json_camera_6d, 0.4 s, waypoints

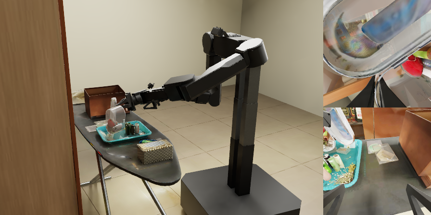R -113 -16 2132, -88 44 -16, -32 -31 90, 99. L -241 -4 1867, -89 33 -33, 31 94 11, 6. Camera 823, 0 -94 -34
{"right": {"position": [-0.113, -0.016, 2.132], "rotation": [-0.345, -0.844, -0.410, -0.316, -0.307, 0.898], "gripper": 0.099}, "left": {"position": [-0.241, -0.004, 1.867], "rotation": [-0.346, 0.006, 0.938, 0.312, 0.944, 0.109], "gripper": 0.006}}

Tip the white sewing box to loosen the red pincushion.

{"right": {"position": [-0.113, -0.016, 2.132], "rotation": [-0.345, -0.844, -0.410, -0.316, -0.307, 0.898], "gripper": 0.099}, "left": {"position": [-0.232, 0.006, 1.884], "rotation": [-0.396, 0.016, 0.918, 0.221, 0.972, 0.079], "gripper": 0.000}}
